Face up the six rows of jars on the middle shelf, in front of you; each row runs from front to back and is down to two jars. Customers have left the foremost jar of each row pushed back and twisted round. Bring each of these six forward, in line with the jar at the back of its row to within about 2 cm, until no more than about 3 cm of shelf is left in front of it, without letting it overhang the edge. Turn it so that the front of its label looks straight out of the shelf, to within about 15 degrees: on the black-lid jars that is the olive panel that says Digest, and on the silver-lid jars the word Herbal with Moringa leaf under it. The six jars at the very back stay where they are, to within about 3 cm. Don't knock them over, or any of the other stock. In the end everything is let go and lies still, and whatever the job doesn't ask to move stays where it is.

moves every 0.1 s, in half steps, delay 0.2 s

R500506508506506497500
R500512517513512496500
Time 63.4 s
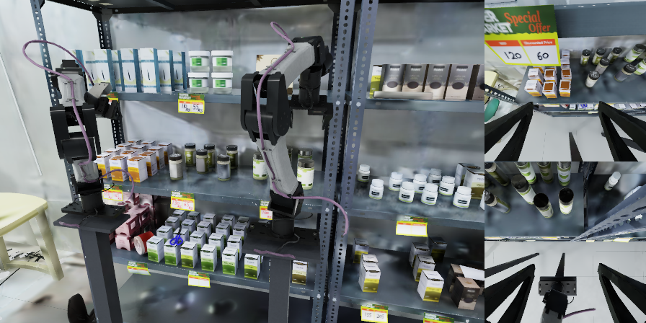C517 R549546472513589544596499474090 L377542517519554582597504475090

R493528524521518493500
R486536531528520492500
R481546538533520490500
R484548544534520492500
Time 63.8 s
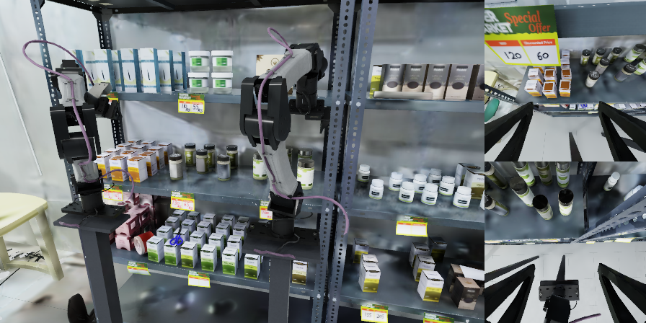C517 R547550473515587547596499471090 L377542517519554582597504475090

R485546554534520492500
R490544561534520492500
R490536569535520493500
R491528573535520493500
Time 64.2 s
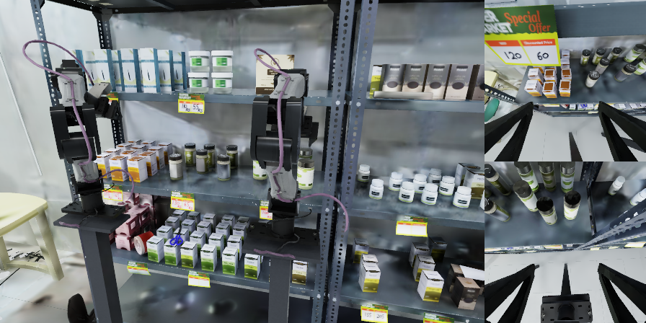C517 R541561477519580557595500469090 L377542517519554582597504475090

R491516582537520495500
R489510586537518495500
R487508589535520496500
R482508590534518495500
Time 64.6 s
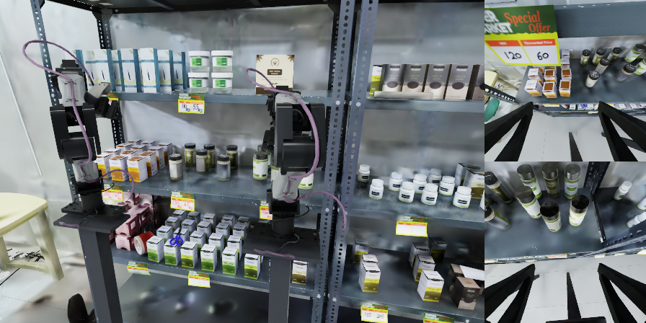C517 R536570486522574564594501466090 L377542517519554582597504475090

R481504592535520496500
R479500590535520496500
R479496590537520495500
R477494590537520495500
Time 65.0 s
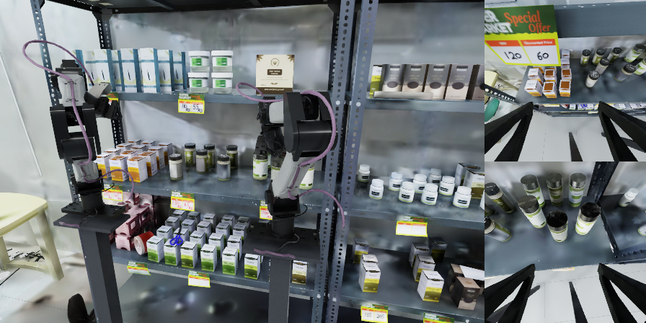C517 R531577498527568568593501463090 L377542517519554582597504475090

R475492592537520495500
R472494592535520493500
R482486568530516496500
R484480569530514496500
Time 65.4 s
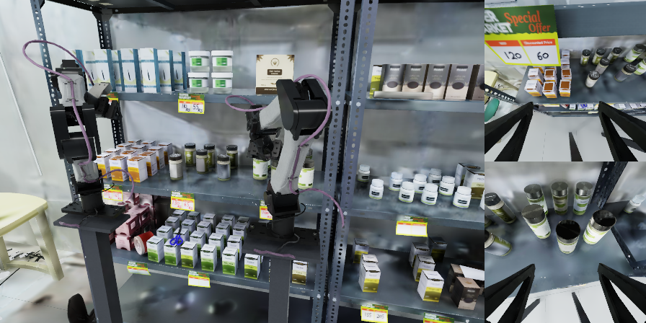C517 R526582511533561572591500458090 L377542517519554582597504475090

R482474579530514496500
R477480582526512495500
R475480589523512495500
R481472592524512496500
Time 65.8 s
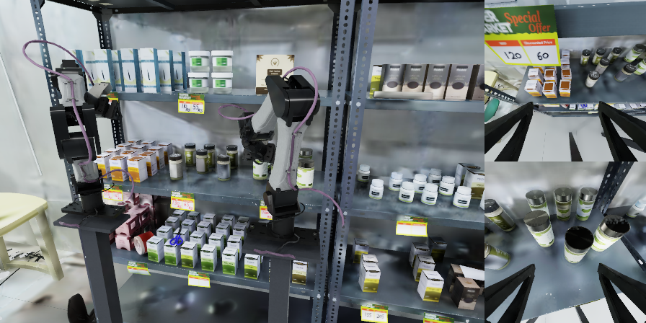C517 R523586521539555574589499454090 L377542517519554582597504475090

R484470595524512496500
R488472593521512496500
R494474590520510495500
R499474585517510494500
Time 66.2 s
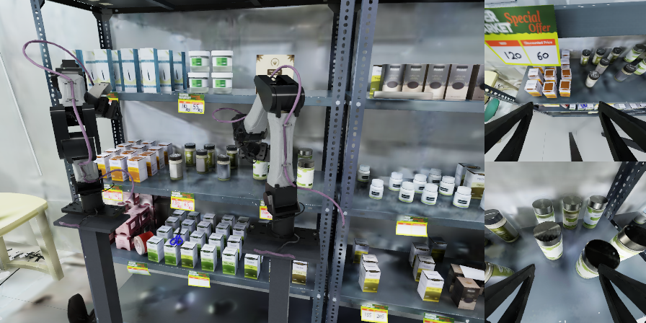C517 R519587534542550576587500451090 L377542517519554582597504475090

R501478564514508494500
R508480554511508494500
R510482547511508494500
R510484544510508496500
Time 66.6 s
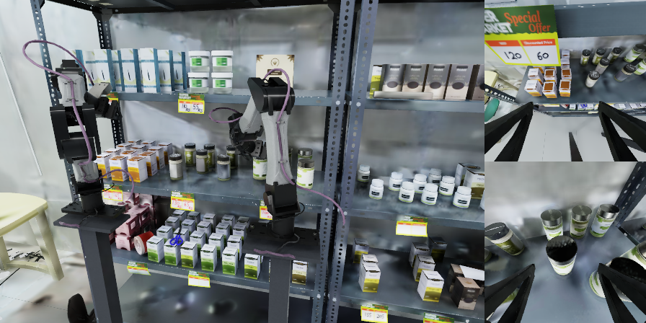C517 R517586546544545577586501450090 L377542517519554582597504475090

R510486538509508494500
R510486533509508494500
R510486524507506496500
R511494517506506497500
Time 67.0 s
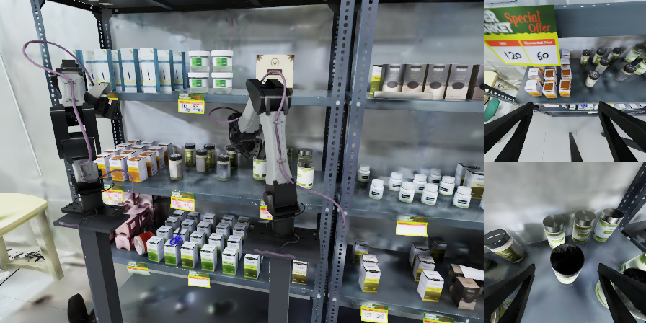C517 R517585551546543578586502449090 L377542517519554582597504475090

R513500513504506496500
R513506513501506496500
R513508513501506496500
R511502511503504497500
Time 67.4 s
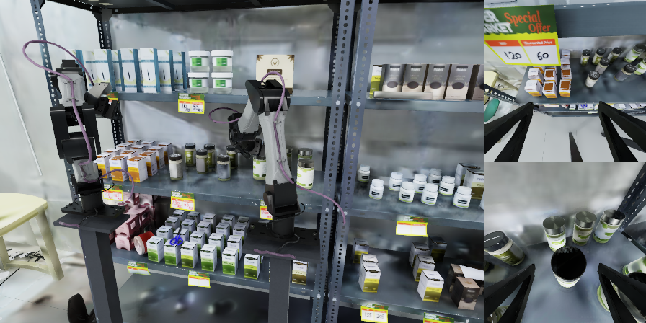C517 R517586553547543577585501448090 L377542517519554582597504475090

R510494510504504496500
R508490509506504497500
R508492509506504497500
R508492509504504499500
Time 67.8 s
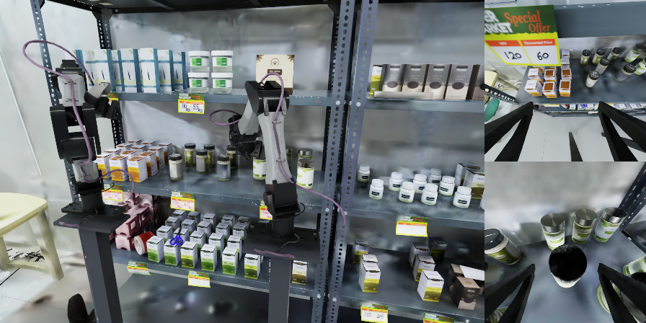C517 R518588553547543577585500448090 L377542517519554582597504475090

R508492509504504499500
R507494507
R504494504
R503496503
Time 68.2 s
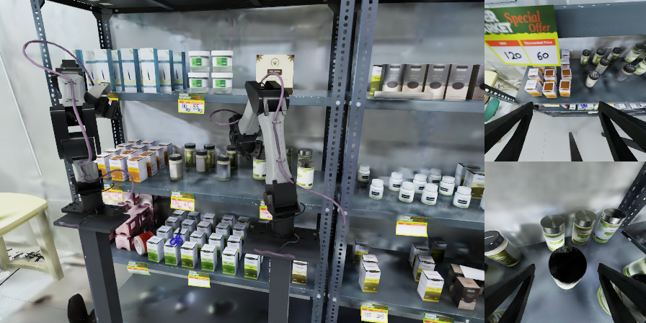C517 R518587554548543577585500447090 L377542517519554582597504475090

hold
hold
hold
hold
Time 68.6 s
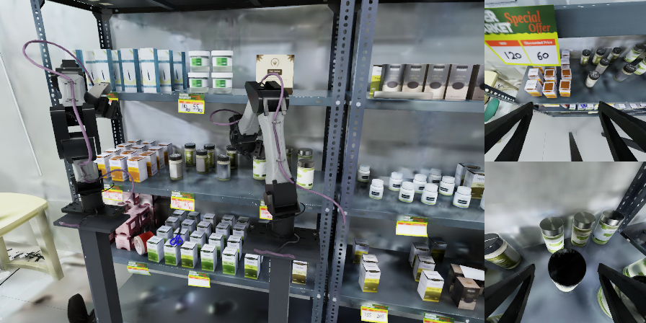C517 R519587554549541577584501446090 L377542517519554582597504475090

hold
R504516513501500499500
R508528526503498500500
R514542526500500500500
R514546520497500500500
R504526513499498501483
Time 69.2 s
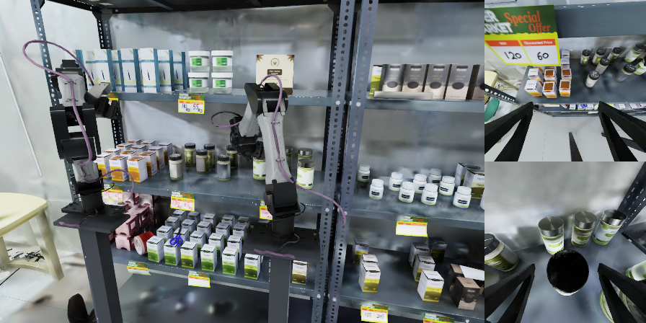C517 R520590556550541576584500445090 L377542517519554582597504475090

R494506508503496503483
R490496507503494503490
R490494504503494503500
R491498503500494503500
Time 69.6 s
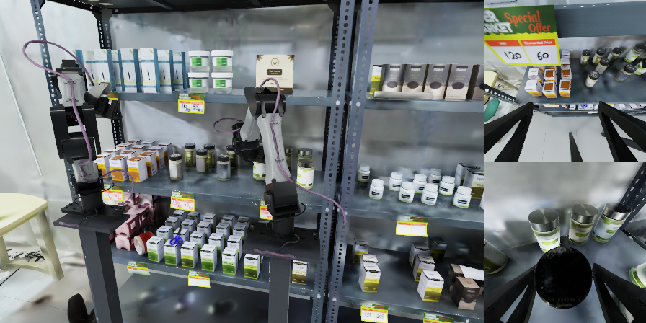C517 R522595558552541575583498444074 L377542517519554582597504475090

R491498503
R493500501500496503479
R494498500501498501479
R497498500501498501487
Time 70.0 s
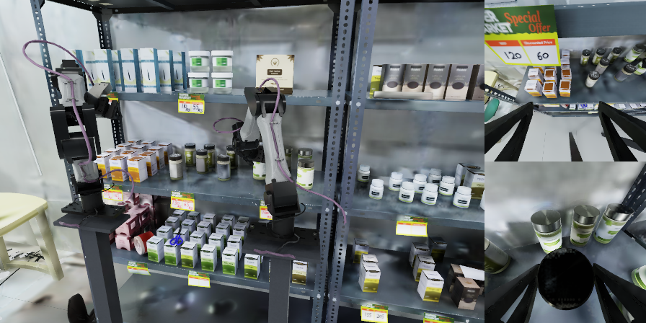C517 R522594558550541576584499445069 L377542517519554582597504475090

R497498500501498501487
R499498499501498501487
R494478497500496500490
R492458497500492500490
R480448494501480501490
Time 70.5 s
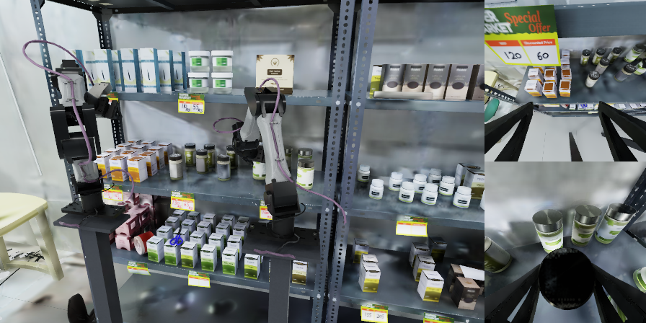C517 R521594559549541576584499446065 L377542517519554582597504475090

R470438493504470501490
R463442486508460500490
R458450480511452500490
R458460474511446500490
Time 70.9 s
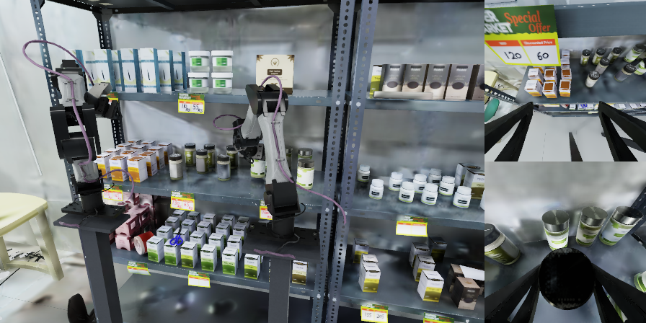C517 R518591557541544580589499455065 L377542517519554582597504475090

R459460470513444502490
R461454469514442503490
R459450467517442503490
R458450466517442503490
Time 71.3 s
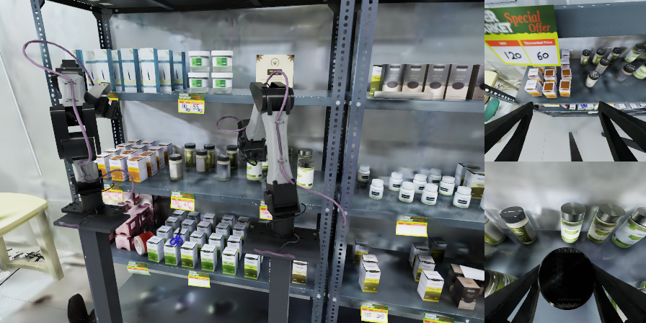C517 R513592550519547586598499479065 L377542517519554582597504475090

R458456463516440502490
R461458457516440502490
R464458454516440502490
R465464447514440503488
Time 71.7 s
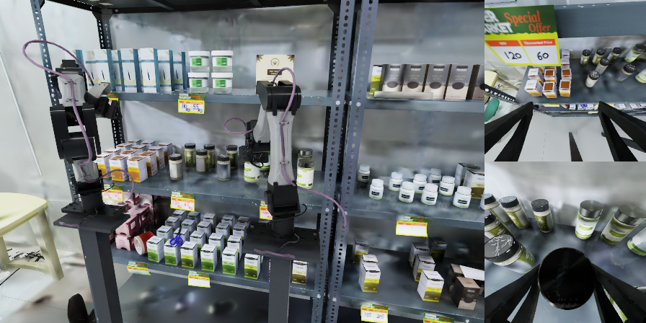C517 R509591543495546588600501506065 L377542517519554582597504475090

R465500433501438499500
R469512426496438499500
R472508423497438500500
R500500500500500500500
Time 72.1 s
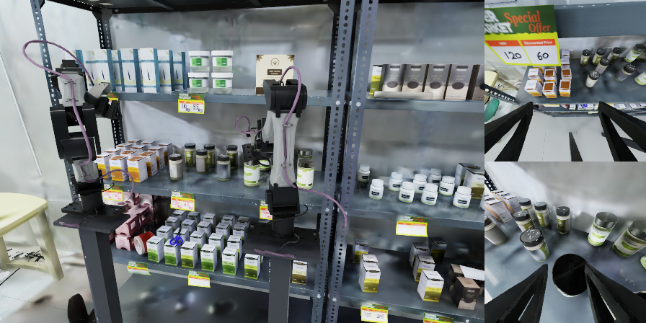C517 R507586536471540587595501531052 L377542517519554582597504475090

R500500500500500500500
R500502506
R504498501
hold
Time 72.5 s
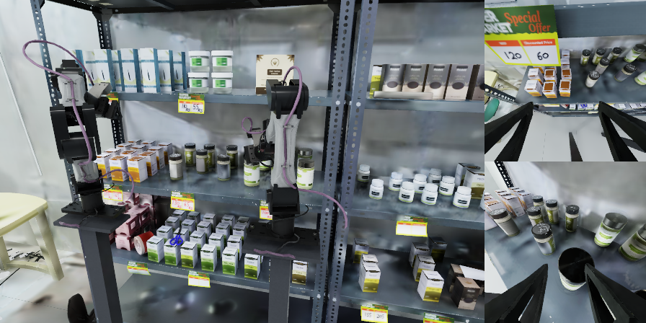C517 R506586533463540584591500540052 L377542517519554582597504475090

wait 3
R500490500499500501500
R500484497496500501500
R507480501496510501535
R517476506497520500535
R525488509494536500519
R534502509492550500500
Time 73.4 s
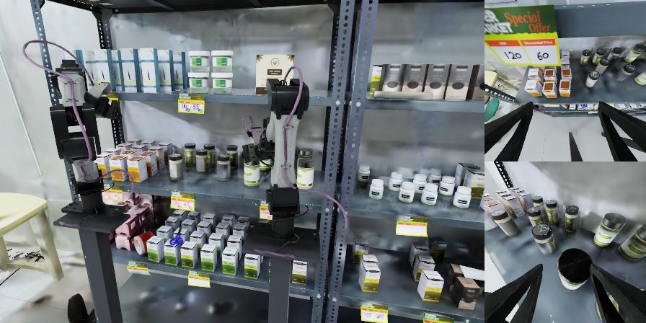C517 R507584533464540584592501539076 L377542517519554582597504475090

R527510504487556498500
R524512502484560498500
R514500503489548500500
R507484507494536500500
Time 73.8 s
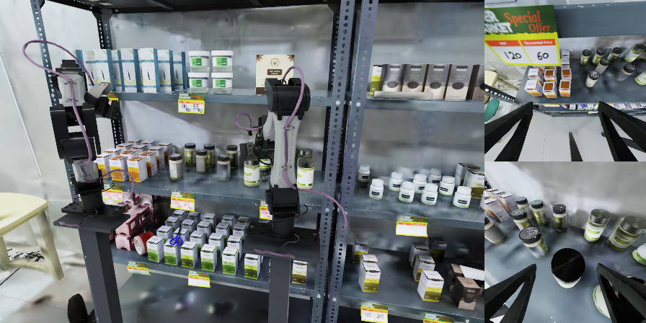C517 R509585534480544588598501521086 L377542517519554582597504475090

R510490507499524499500
R508500506499516499500
R508512506499510499500
R504512504499508499500
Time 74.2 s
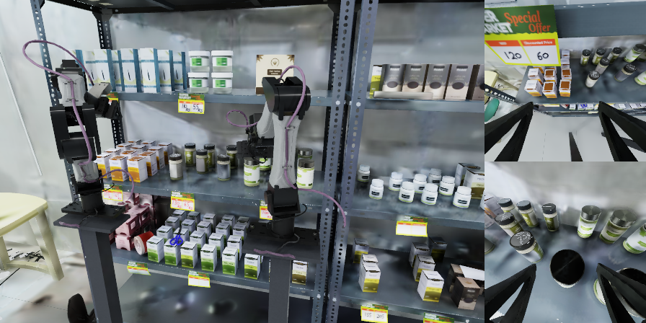C517 R509584535493546588600502507086 L377542517519554582597504475090

R501510504
R501504504
hold
hold
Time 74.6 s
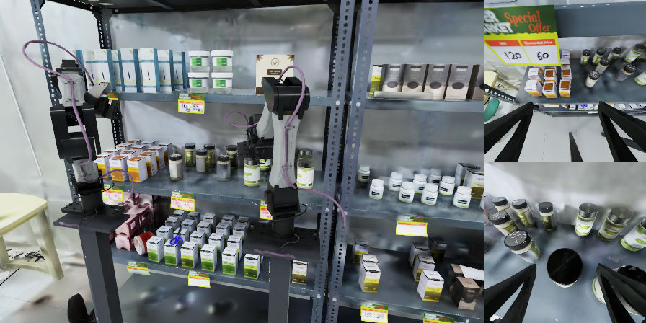C517 R510585535495547588600501505086 L377542517519554582597504475090

hold
hold
hold
hold
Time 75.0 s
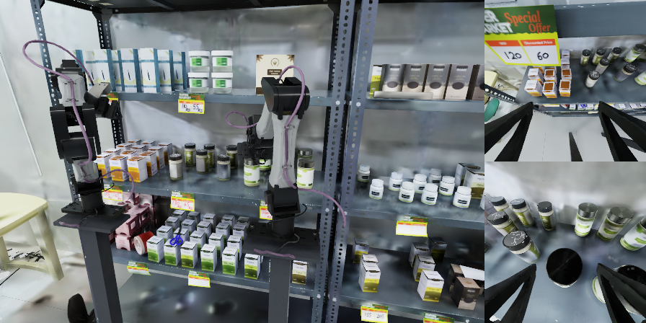C517 R510586536496547588600501504086 L377542517519554582597504475090

hold
hold
hold
hold
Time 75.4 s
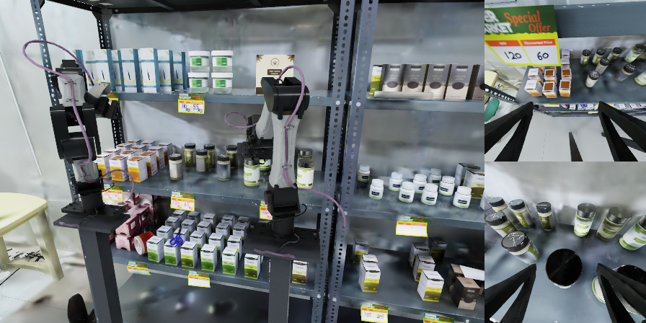C517 R510586536497547588600501503086 L377542517519554582597504475090

hold
R497514514504500501500
R493526530508500503500
R493548530504500501500
R494554523497500500500
R496526513500500500486
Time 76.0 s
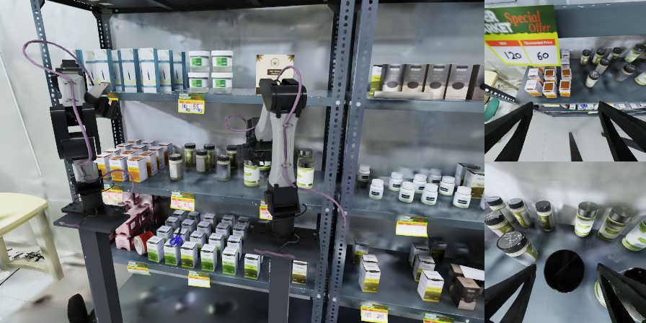C517 R510590538497547588600501503086 L377542517519554582597504475090

R497502508504500501486
R497490506507500501492
R499492504
hold
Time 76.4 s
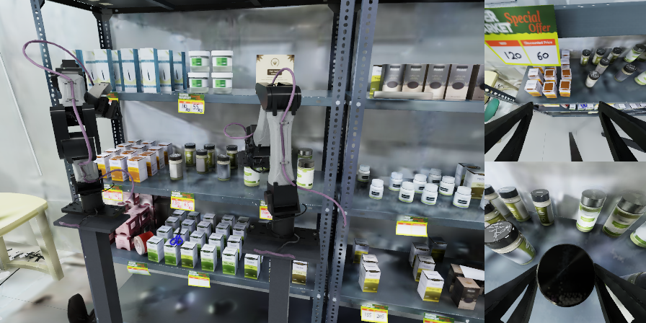C517 R509596540497548588600501503073 L377542517519554582597504475090

hold
R501504499497500500479
R503504497497500500479
R503506497497500500487
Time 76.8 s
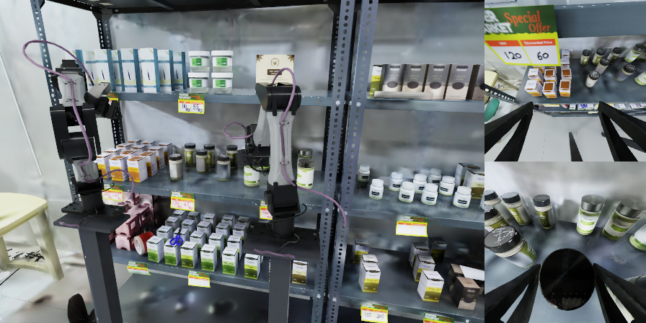C517 R509594541497546589600501503069 L377542517519554582597504475090

R500506497497500500487
R500504497497500500487
R499488493494496500490
R496474487493492499490
R487462479496480499490
R480454474500468500490
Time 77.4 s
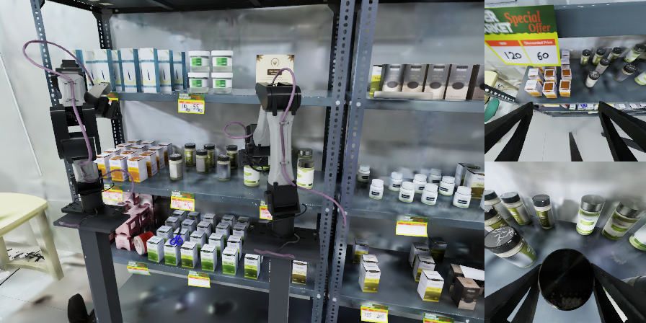C517 R509594541497547588600501503065 L377542517519554582597504475090

R475454466507454501490
R476460456510446501490
R478474440508442500490
R475480435507442501490
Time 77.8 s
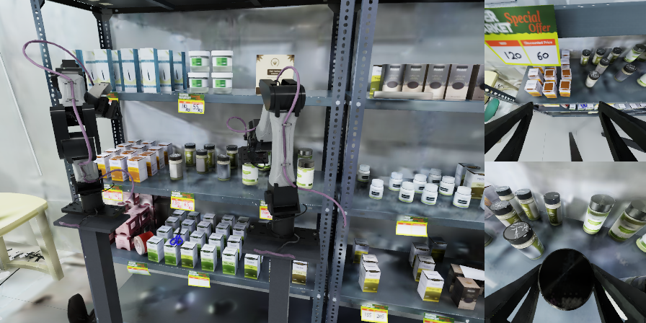C517 R507591537485550585599502516065 L377542517519554582597504475090

R477480433507442501490
R478478432508444503490
R482472442511452500490
R483470449514458500490
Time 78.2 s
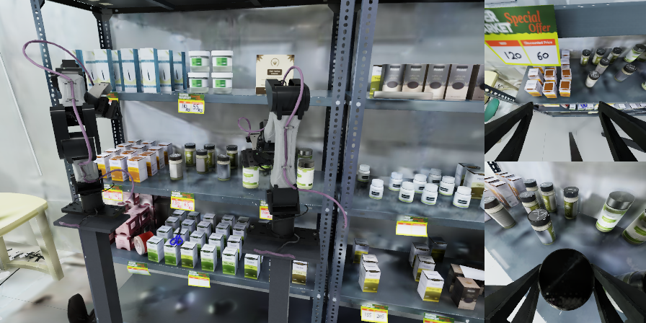C517 R506592528466551579593504537065 L377542517519554582597504475090

R486480460513468502490
R492490466510474501490
R492500477510482501490
R493502487514486500490
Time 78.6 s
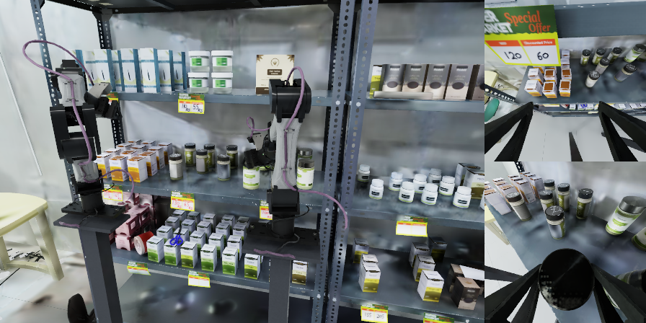C517 R506590522454550574586504551065 L377542517519554582597504475090

R493512490510488501490
R494522491507490501490
R494512494507492501522
R494504491507494501522
